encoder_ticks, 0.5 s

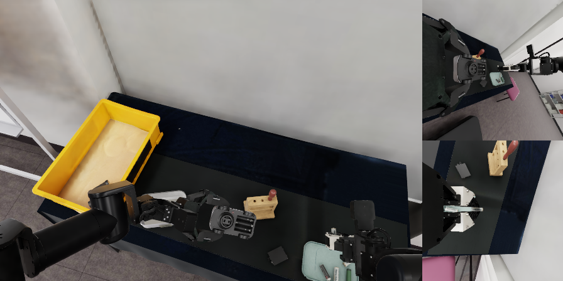R joints -26 -36 41 -77 -56 55 -17, 545 -280 77, 42 1 -91, 24 -97 10, 13. L joints -28 38 -65 -65 4 -24 -26, 452 61 194, 29 -79 -53, -90 -5 -43, 76. Camera 179 20 1058, 51 17 -84, 31 -95 0
1753,1635,2515,1167,1413,2677,1851,13,1734,2483,1314,1308,2092,1772,1750,76

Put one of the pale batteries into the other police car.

1805,1478,2651,858,1709,2517,2070,0,1734,2483,1314,1308,2092,1772,1750,36
